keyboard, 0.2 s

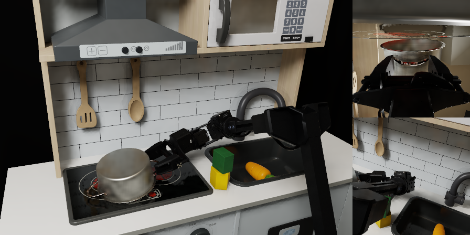R -34 358 594, -83 25 -49, 51 0 -86, 50. Camera 467, 1 39 92, 100 -3 0

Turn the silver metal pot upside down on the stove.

> d2 f3 i1 l1 x42
